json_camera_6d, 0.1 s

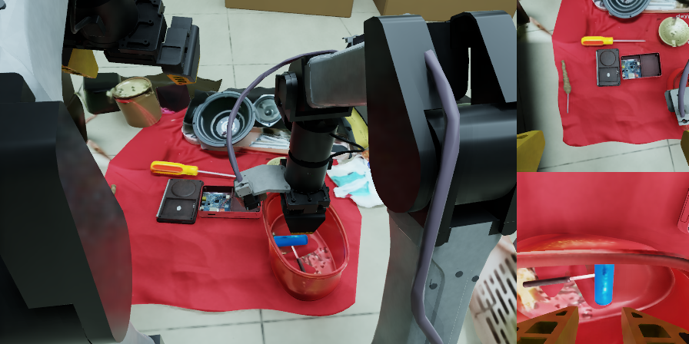R 58 75 655, -9 75 66, -13 -67 74, 27. L -140 -115 470, 0 33 94, 100 9 -4, 94. Camera 551, 3 -76 -66
{"right": {"position": [0.058, 0.075, 0.655], "rotation": [-0.988, 0.020, -0.151, -0.125, -0.665, 0.736], "gripper": 0.027}, "left": {"position": [-0.140, -0.115, 0.470], "rotation": [0.100, -0.939, 0.329, 0.995, 0.093, -0.037], "gripper": 0.094}}

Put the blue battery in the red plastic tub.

{"right": {"position": [0.060, 0.005, 0.612], "rotation": [-0.988, -0.023, -0.151, -0.090, -0.713, 0.696], "gripper": 0.026}, "left": {"position": [-0.140, -0.116, 0.470], "rotation": [0.100, -0.939, 0.328, 0.995, 0.093, -0.037], "gripper": 0.094}}
